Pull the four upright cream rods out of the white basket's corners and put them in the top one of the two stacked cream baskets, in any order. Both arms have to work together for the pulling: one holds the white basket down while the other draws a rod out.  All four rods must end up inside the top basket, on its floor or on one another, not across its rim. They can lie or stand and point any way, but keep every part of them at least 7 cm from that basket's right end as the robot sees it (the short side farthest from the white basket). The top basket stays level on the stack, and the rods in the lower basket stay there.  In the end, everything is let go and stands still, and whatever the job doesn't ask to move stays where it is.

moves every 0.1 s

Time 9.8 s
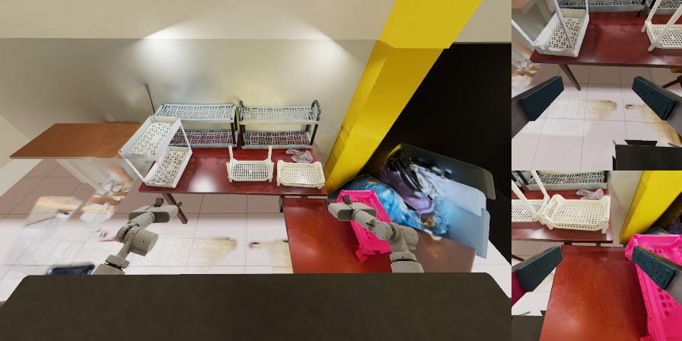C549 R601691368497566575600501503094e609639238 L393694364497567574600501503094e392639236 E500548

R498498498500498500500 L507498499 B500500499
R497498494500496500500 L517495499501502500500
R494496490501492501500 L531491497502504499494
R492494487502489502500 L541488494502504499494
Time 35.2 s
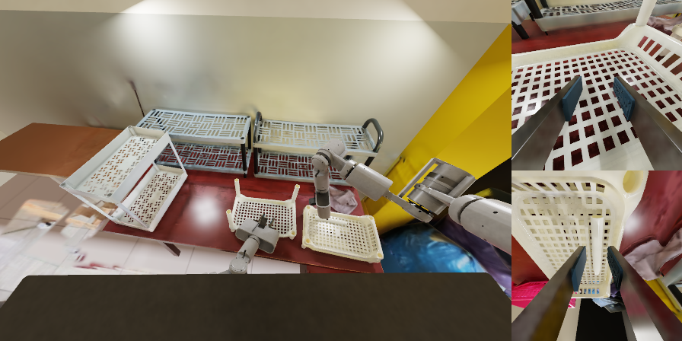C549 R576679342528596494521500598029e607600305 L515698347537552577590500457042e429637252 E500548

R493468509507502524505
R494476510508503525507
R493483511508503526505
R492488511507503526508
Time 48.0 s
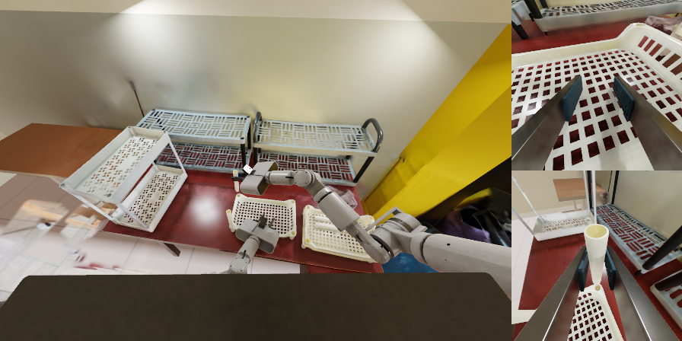C549 R475653374424550542549501587019e580620288 L515698347537552577590500457042e429637252 E500548

hold
hold
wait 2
R506499499499500498490
R512498497498499496490
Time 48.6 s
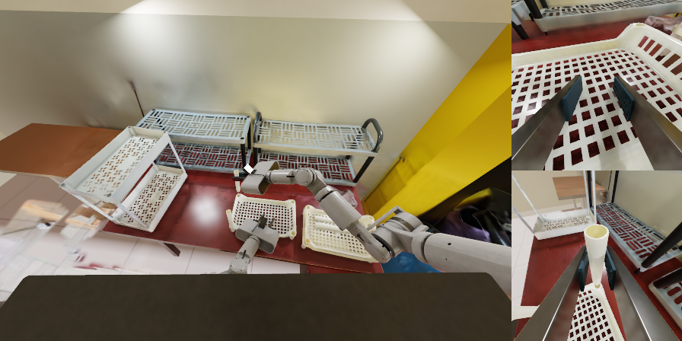C549 R477653374425552541549501587019e582620289 L515698347537552577590500457042e429637252 E500548

R526496494497498490490
R539495491495498486490
R549494488494497482490
R554495484493496480490
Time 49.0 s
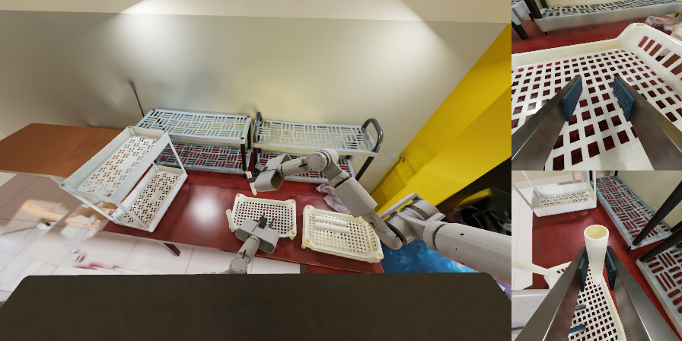C549 R494651368438571533545498589019e590615295 L515698347537552577590500457042e429637252 E500548

R554498481494496480490
R553502477493497479490
R551504474493497479490
R550504473493497480490
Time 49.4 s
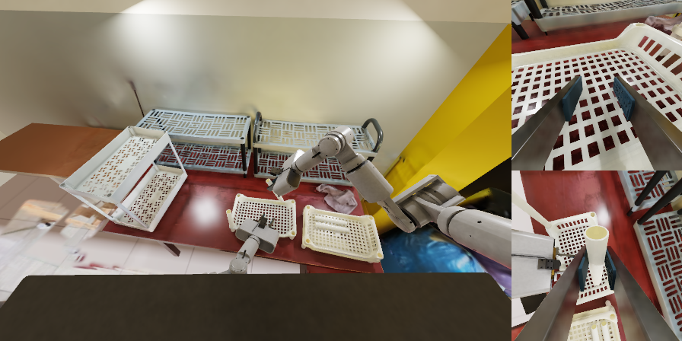C549 R517652357462590521539495592019e598606303 L515698347537552577590500457042e429637252 E500548

R550505473492497480490
R550505473492496480490
R550505472493496480490e502492505
R550505472493497480490e500494503
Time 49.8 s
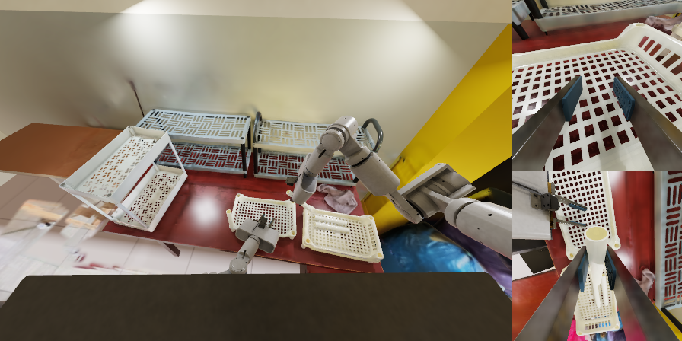C549 R540655345491599509533495594019e600601306 L515698347537552577590500457042e429637252 E500548

R549505472492497479490
R549505472492497479490
R549509473493497480490
R548514473493496480490
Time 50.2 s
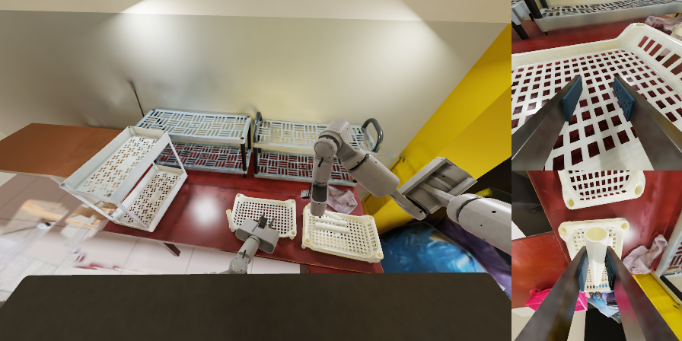C549 R561658333523597498526496596019e601600306 L515698347537552577590500457042e429637252 E500548

R540527476492497481490
R534538481493497482490
R521547487495497487490
R511552493496499490490
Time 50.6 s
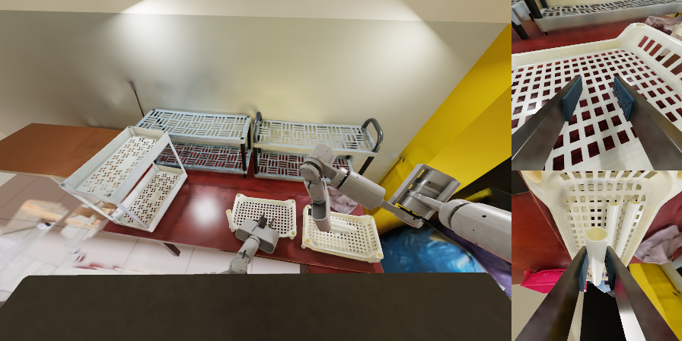C549 R575676326546588490522499597019e598604303 L515698347537552577590500457042e429637252 E500548

R505545496497499493490
R500537498498499496490
R499526499
R499515500
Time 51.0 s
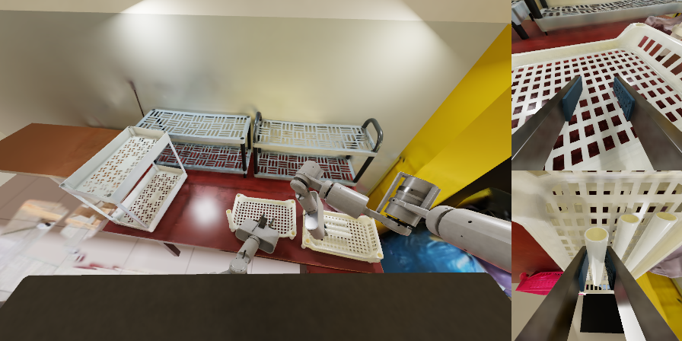C549 R575690325550586488522501598019e592608300 L515698347537552577590500457042e429637252 E500548

R499511500
R500509500
R500505500
hold
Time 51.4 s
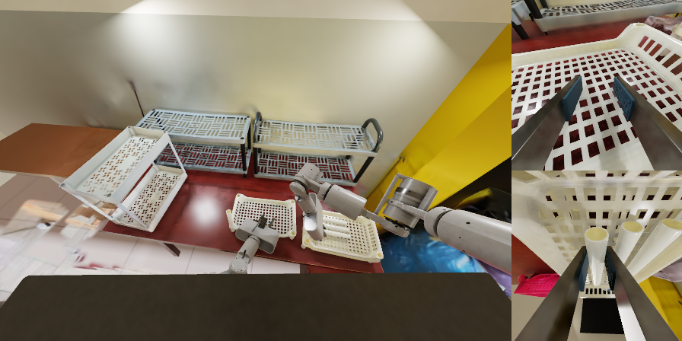C549 R575692325550586488522500598019e591609300 L515698347537552577590500457042e429637252 E500548

hold
hold
R500501500500500499514
R500501500500500499509
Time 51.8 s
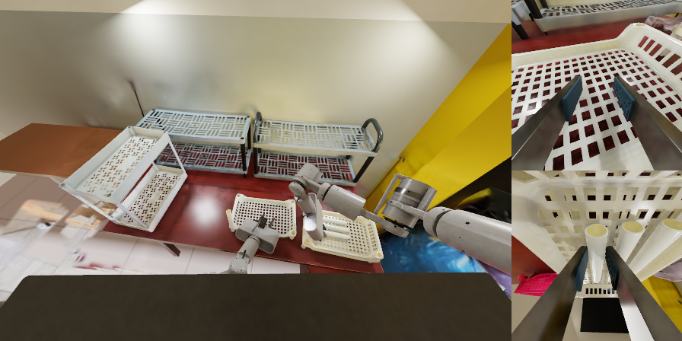C549 R575692325551585488522500598026e590609300 L515698347537552577590500457042e429637252 E500548

hold
hold
hold
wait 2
R500493500
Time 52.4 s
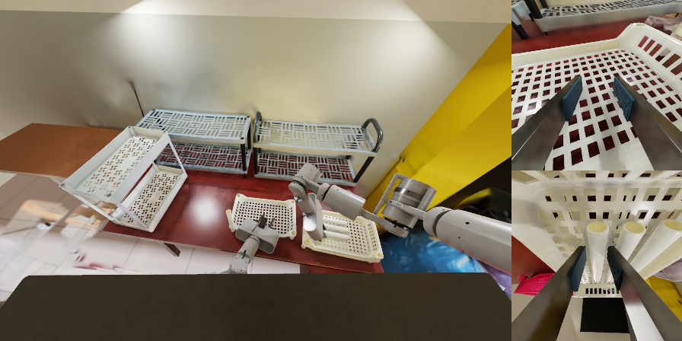C549 R575692325551585488522501598028e591609300 L515698347537552577590500457042e429637252 E500548

R500486500
R500470500501500502500
R500456500501499505500
R498449501501499508500
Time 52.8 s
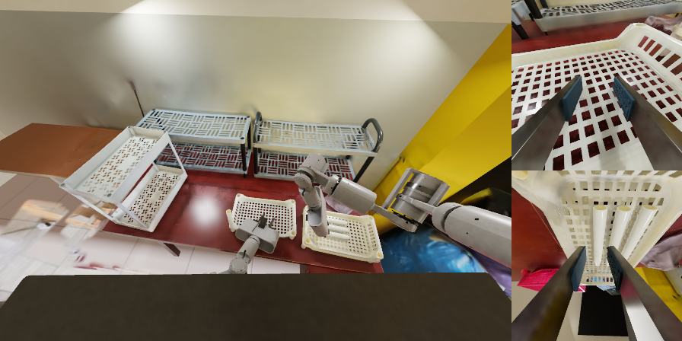C549 R574677325546588490520501598028e596606302 L515698347537552577590500457042e429637252 E500548

R494444502501500510500
R473456504502499517505
R454470505504498523505
R445485505504498525507
